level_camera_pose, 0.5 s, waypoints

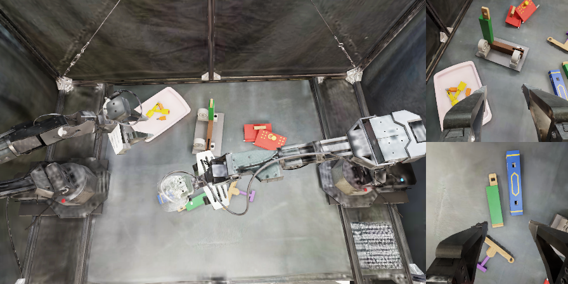R -27 719 133, -35 94 -4, -32 -8 94, 55. L -188 668 298, 72 63 28, 34 2 -94, 49. Camera 869, 1 94 35, 100 -1 0
R493680283465594496468492594055 L453667325572563528534502406049

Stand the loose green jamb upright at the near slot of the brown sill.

R489693278491600499459497591054 L453668326572564528536501407050
